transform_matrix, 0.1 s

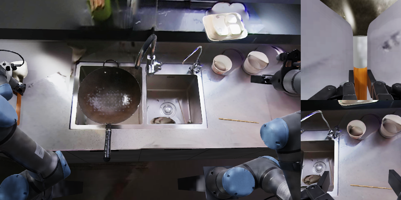R 379 -516 639, 50 0 -87, -1 -100 0, 87. L 490 602 224, 1 0 -100, 9 -100 0, 21. Camera 0 0 1396, 36 -9 -93, -4 -100 8
right matrix: 0.868 -0.013 0.497 0.379 -0.013 -1.000 -0.003 -0.516 0.497 -0.004 -0.868 0.639; gripper: 0.087
left matrix: 0.996 0.089 0.005 0.490 0.089 -0.996 0.004 0.602 0.006 -0.003 -1.000 0.224; gripper: 0.021

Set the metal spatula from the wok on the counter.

left matrix: 0.996 0.090 0.005 0.490 0.090 -0.996 0.004 0.602 0.006 -0.004 -1.000 0.222; gripper: 0.000
